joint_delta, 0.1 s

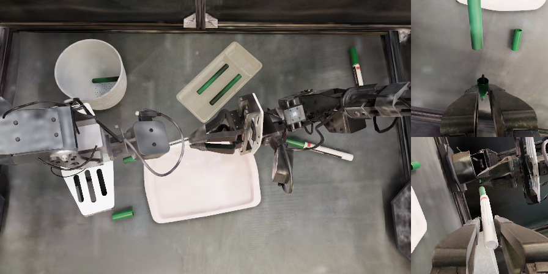R joints -38 30 33 -58 -79 -53, 136 6 128, -32 95 4, 25 5 97, 13. L joints 15 1 20 0 76 -5, 80 171 139, -4 12 -99, -95 -31 0, 8. Camera -3 -5 703, 25 -1 -97, 1 -100 1

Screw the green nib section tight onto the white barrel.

R500500500500500500487 L508519469499505508492
